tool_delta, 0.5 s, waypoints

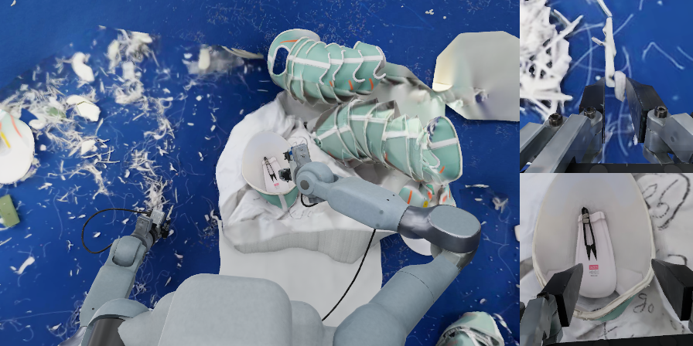R 110 1307 436, -13 91 40, 96 1 29, 60. L -328 1493 302, 18 85 50, 94 0 -34, 17. Camera 1529, 1 95 31, 100 -1 0

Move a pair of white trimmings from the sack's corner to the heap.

R488515466500500499501 L494463502506500491483
